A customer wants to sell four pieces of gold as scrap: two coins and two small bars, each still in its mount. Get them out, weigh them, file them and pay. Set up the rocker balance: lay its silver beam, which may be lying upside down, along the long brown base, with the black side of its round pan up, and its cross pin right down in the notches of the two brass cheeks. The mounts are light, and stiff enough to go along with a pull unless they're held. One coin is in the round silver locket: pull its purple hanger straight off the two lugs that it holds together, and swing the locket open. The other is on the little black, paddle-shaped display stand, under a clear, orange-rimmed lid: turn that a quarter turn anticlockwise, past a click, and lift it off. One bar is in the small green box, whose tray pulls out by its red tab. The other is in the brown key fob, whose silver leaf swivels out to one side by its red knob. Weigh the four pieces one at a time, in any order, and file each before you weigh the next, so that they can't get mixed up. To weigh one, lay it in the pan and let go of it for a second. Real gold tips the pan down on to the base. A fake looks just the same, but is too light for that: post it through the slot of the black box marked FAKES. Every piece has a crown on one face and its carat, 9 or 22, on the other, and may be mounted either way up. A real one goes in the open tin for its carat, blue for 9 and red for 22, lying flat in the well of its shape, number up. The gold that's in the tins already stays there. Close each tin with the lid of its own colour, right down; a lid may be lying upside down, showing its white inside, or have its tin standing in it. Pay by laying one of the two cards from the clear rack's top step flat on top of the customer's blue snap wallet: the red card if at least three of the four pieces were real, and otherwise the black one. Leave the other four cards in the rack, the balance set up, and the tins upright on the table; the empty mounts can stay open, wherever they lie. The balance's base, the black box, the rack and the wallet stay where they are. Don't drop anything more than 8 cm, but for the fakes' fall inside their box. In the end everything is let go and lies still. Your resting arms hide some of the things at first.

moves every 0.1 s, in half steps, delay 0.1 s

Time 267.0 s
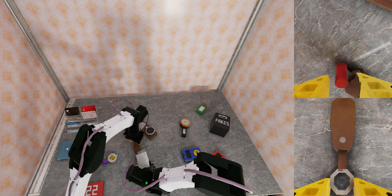C547 R492701317477571566594498534026 L482696346500600501590501456029

hold
hold
hold
L500498500498500498479
R500500502500502502490 L500498500498498498479
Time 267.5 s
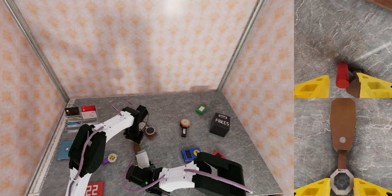C547 R492701317477571566594498534026 L482696346499600501589501455019

L490498496500484498490
L480498491500468498495
L473498485500454498495
L467498480498442498495
L465498474498438498490
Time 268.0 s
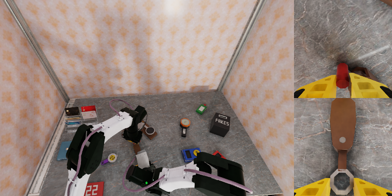C547 R492701317477571566594498534026 L479696345499600502595501468013

L465498472498436498504
L467498468498436498500
L470498467498436498500
L472498465498434498490
L474496463498434498490
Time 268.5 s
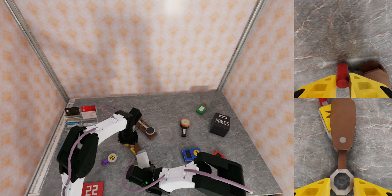C547 R492701317477571566594499534026 L474696341500600502600500502013

L476496461498434498504
L478496459498434498500
L482496457498434498500
L484496457498434498500
L486496455498434498500
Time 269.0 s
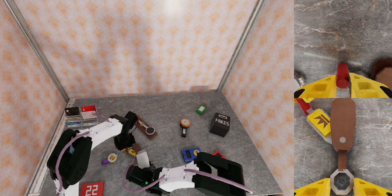C547 R492701317477571566594499534026 L470696335499600502593500537013

L488494455498434498500
L492494454498434500490
L494494454498434500504
L498494464498450500500
L500494466498454500500
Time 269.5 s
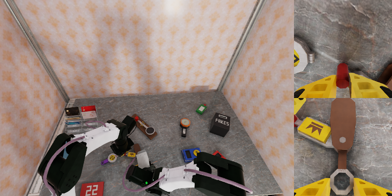C547 R492701317477571566594500533026 L468696329499600501576500565013

L502494468500456500490
L502494468500456498490
L503494474500464498504
L503494476500468498500
L505492476500466498500
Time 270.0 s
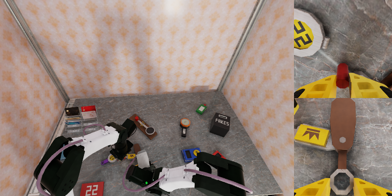C547 R492701317477571566594500533026 L468696325499600500562501578013

L505492474500464498500
L505492476500466498500
L505492482502474498500
L505492486502482498500
L502492490502488498500
